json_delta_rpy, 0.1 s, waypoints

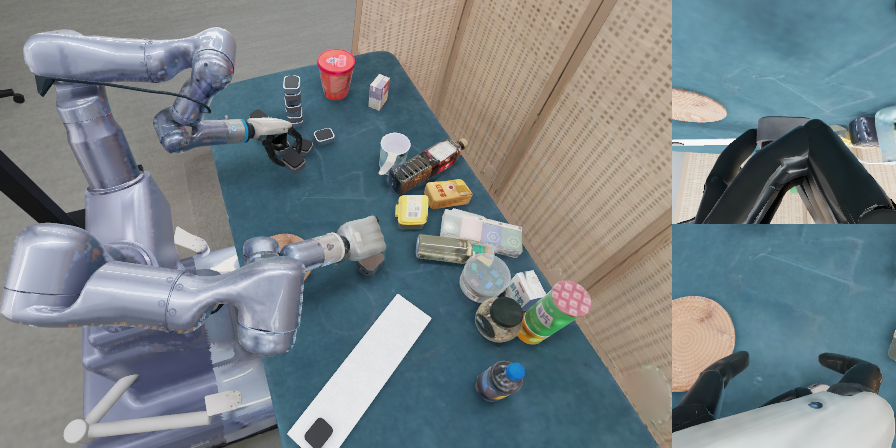R 436 -64 115, -7 60 -79, 100 7 -4, 61, tips 8 88 128, -2 138 145, -13 80 91, -31 83 85, -46 81 73. L 362 209 102, 34 -60 -72, 87 49 0, 46, tips 13 93 120, 31 132 139, 33 73 86, 42 80 64, 57 79 56. Camera 252 -503 907, 17 50 -85, 95 -32 0

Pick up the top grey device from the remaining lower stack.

{"right": {"position": {"x": 1.7, "y": -2.9, "z": -5.0}, "rotation": {"roll": 0.2, "pitch": 0.7, "yaw": -7.0}, "grip": 0.66, "thumb": {"thumb_x": 0.0, "thumb_y": 0.3, "thumb_z": -0.3}, "index": {"index_x": 0.0, "index_y": -0.5, "index_z": 0.0}}, "left": {"position": {"x": -11.0, "y": 49.6, "z": -1.1}, "rotation": {"roll": 0.2, "pitch": 0.4, "yaw": 3.3}, "grip": 0.25, "thumb": {"thumb_x": 0.4, "thumb_y": -1.0, "thumb_z": 1.3}, "index": {"index_x": 0.0, "index_y": -0.1, "index_z": 0.0}}}
